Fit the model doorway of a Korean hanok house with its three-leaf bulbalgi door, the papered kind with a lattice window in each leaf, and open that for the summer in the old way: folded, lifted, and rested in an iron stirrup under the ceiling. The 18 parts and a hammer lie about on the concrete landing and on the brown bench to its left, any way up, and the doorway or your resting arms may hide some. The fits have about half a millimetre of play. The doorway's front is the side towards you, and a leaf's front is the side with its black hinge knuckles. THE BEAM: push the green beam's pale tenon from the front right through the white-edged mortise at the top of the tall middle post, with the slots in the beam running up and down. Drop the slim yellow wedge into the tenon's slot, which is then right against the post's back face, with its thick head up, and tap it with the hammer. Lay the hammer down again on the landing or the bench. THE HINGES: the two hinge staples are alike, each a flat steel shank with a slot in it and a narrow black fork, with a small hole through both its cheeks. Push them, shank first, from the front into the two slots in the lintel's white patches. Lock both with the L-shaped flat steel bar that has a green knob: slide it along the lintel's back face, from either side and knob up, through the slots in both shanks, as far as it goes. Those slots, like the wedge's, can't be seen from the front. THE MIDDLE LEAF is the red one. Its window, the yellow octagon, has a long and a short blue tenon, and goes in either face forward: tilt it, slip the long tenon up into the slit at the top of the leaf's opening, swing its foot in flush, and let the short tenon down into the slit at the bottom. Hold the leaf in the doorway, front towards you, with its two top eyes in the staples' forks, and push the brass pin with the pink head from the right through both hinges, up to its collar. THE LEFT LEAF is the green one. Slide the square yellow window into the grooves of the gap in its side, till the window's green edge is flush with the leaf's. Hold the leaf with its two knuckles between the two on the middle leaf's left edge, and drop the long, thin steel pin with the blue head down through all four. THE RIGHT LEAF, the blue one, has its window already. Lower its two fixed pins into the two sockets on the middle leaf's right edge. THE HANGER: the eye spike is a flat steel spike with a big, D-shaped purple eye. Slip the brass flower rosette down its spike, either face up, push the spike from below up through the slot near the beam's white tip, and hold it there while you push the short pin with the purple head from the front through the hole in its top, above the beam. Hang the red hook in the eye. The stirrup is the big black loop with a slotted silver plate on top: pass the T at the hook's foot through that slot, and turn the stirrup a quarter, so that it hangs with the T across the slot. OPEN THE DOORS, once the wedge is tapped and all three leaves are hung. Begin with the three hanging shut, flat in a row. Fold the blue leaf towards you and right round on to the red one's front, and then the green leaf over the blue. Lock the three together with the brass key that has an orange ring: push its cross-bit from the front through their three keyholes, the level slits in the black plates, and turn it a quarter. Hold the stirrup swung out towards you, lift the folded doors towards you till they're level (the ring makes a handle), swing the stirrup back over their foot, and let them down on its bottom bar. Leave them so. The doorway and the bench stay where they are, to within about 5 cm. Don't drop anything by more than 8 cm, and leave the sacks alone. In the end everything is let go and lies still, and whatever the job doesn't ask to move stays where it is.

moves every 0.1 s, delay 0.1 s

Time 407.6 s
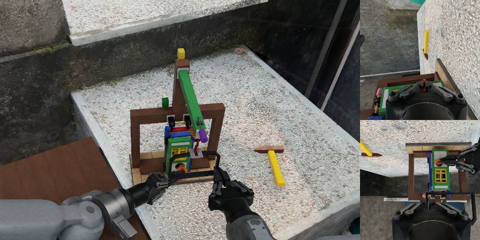C543 R530664391483528594402501482005e622601305 L516697412575517564481598496006e397630322

R502502497492495498496 L501496492492499496496e498490498
R503500497491495499496 L503494489490499495496e497487497
R502500496490494499496 L503493488489499495496
R502499495489493499496 L504491485487499493496
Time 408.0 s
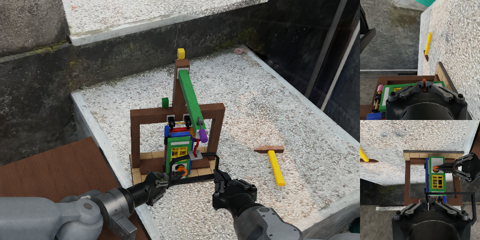C543 R530665389476540589404500474005e628602297 L516695409575520563487598484006e395627320

R502499495489492499496 L504489484485498493496
R503499494488493499496 L504487483484497492496
R503499493488493500496 L505485483483497492496
R501498494489493500496 L505483483482497491496
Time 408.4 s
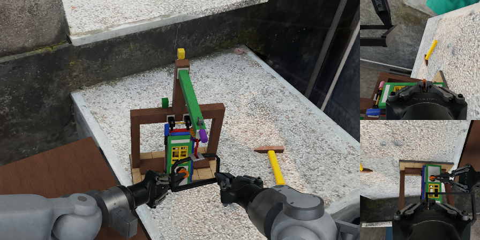C543 R530665387467554577407496463004e633604287 L517690404575526561498593462006e391625317

R502499495489495500496 L505481483481497491496
R501499495492496500496 L504479484480497491496
R501499496494496501496 L504478486480498491496
R501499498496498501496 L503477488479499493496
